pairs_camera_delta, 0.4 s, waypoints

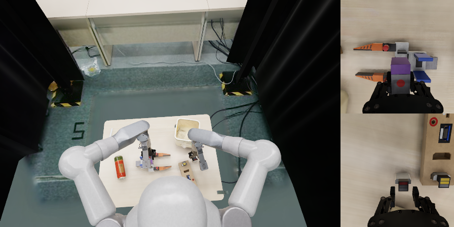R 162 281 1225, 7 60 79, -96 26 -11, 32. L -125 273 1168, 8 70 71, -99 12 -1, 30. Camera 1299, -2 -46 -89

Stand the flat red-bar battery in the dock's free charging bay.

R: position x=+0 y=+0 z=+0 rotation rx=+0.0 ry=+0.0 rz=+0.0 grip=+1 | L: position x=-3 y=+7 z=+11 rotation rx=+1.0 ry=-1.0 rz=+1.9 grip=-30
